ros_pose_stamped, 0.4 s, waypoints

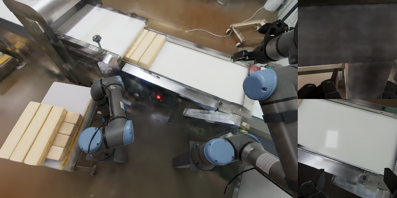R 368 -371 427, 49 0 -87, -1 -100 -1, 88. L 437 547 -364, 19 91 -37, 98 -20 0, 53. Camera -119 29 920, 46 2 -89, 9 -100 2
right_pose: {position: {x: 0.3685, y: -0.3710, z: 0.4268}, orientation: {x: -0.967, y: 0.007, z: -0.256, w: 0.002}}
right_gripper: {position: 0.0876}
left_pose: {position: {x: 0.4368, y: 0.5466, z: -0.3640}, orientation: {x: -0.641, y: -0.525, z: -0.435, w: 0.353}}
left_gripper: {position: 0.0530}

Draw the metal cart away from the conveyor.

left_pose: {position: {x: 0.4300, y: 0.5654, z: -0.3636}, orientation: {x: -0.633, y: -0.532, z: -0.431, w: 0.360}}
left_gripper: {position: 0.0521}
